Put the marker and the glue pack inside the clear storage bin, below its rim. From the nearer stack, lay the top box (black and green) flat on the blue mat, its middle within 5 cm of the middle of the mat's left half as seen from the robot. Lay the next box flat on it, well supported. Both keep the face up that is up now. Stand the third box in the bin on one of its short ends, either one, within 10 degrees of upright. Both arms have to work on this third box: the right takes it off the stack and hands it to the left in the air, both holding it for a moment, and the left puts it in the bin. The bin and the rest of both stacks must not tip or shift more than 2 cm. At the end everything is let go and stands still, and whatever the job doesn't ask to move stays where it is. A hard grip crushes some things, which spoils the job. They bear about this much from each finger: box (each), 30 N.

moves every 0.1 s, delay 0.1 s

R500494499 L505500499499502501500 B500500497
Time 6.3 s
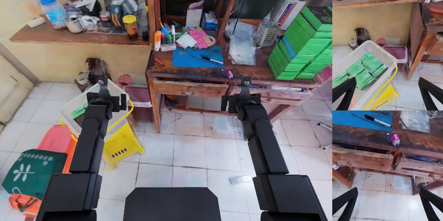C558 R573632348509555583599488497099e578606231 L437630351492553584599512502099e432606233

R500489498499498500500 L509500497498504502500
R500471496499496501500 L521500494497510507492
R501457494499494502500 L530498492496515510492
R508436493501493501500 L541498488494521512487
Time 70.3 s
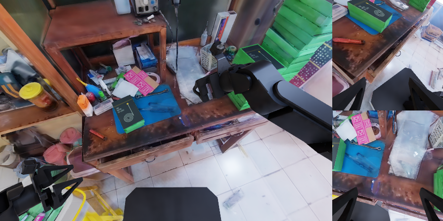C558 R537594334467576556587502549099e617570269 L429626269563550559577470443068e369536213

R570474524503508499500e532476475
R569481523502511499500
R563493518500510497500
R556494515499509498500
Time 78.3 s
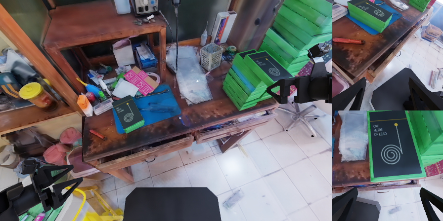C558 R592592328486574565598501520099e645542237 L429626269563550559577470443068e369536213

R508504519
R497502518500496500500
R494501517500491500500
R497500516501491499500
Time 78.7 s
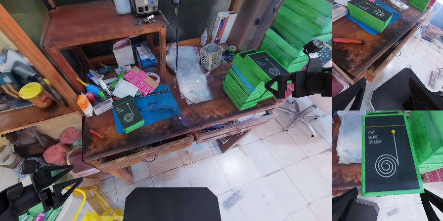C558 R592592334483574565597500525099e644544240 L429626269563550559577470443068e369536213

R499501515501492499500
R499502510500496500495
R501501507500500500495
R500500503500500500492
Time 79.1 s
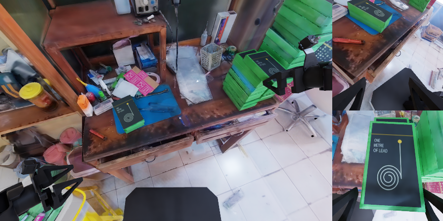C558 R592592337477574563594499534096e643544242 L429626269563550559577470443068e369536213

R499500503500500500492
R499500503500500500492
R499500503500500500492
R499501502500500500492
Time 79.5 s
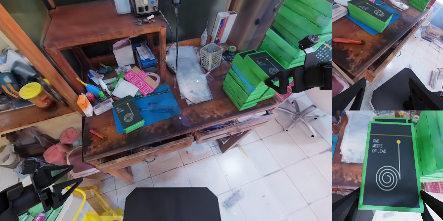C558 R592592338478574563594499534083e643544242 L429626269563550559577470443068e369536213

R499501501500500500492
R499501500500500500495
R499501500500500500495
R499501500500500500496
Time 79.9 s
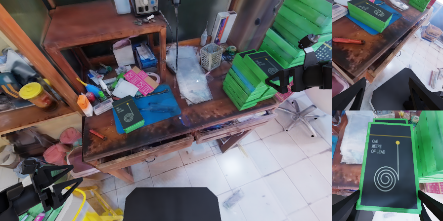C558 R592592338478574563594499534079e643544243 L429626269563550559577470443068e369536213

R498501500500500500506
hold
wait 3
R498496497
R496491494
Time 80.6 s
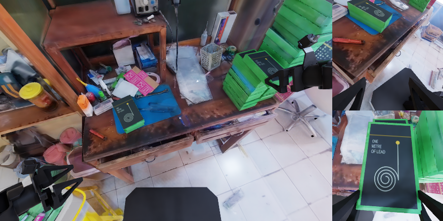C558 R592592338478574563594500534079e643545243 L429626269563550559577470443068e369536213

R488485489501498500500
R480478485504495500500
R467481482508491499500
R462488480510489498500
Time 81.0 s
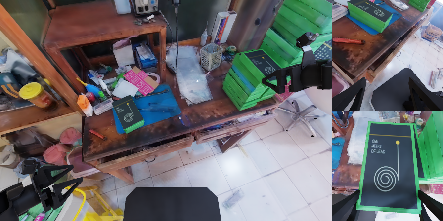C558 R585588336475572565593499537079e643545243 L429626269563550559577470443068e369536213

R448497473511485499500
R438500470514482499500
R427507467516477500500
R426511466519475500500e485537500
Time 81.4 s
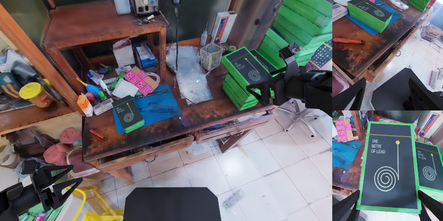C558 R566587328464559573583485553079e641550243 L429626269563550559577470443068e369536213

R433516468518475500500e483537498 L504497502501501498500
R437518469518475501500 L508494503502501497500
R444519475519477499500 L518486507504500493500
R449525478518478498500 L528478510506501489500
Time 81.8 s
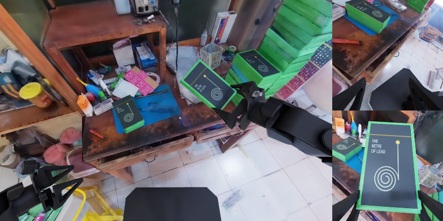C558 R538591315437535569558462572079e634564244 L431625269565548559575468442068e369536213

R450528479518478498500 L537470513507502486500
R451528480518478498500 L538468514508502485500
R454525483517479498500 L540467515509501484500
R457522487517480498500 L539468514508501484500
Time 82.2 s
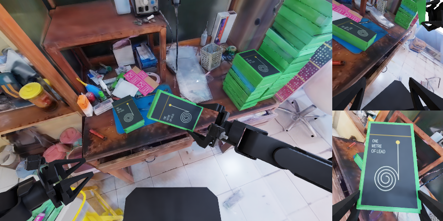C558 R515600304416519551530439573079e625575248 L443615273574531560567461437068e370541211

R464517492516484498500 L537469513507501485500
R469517493513487498500e477516513 L533471512507501487500
R476513494511489498500 L529476508506501489500
R481510498508492499500 L524480506504501491500
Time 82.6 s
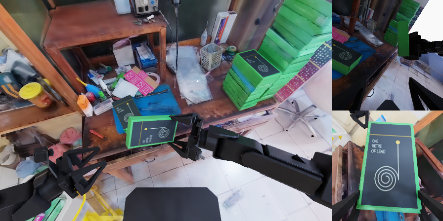C558 R499607297406511531512423563079e615583254 L456604278578511562559456433068e373550209

R490506501506495499500 L516486504503501493500
R495504503504497499500 L511490504502501495500
R500502503503499499500 L506495503
R501500505 L504496502
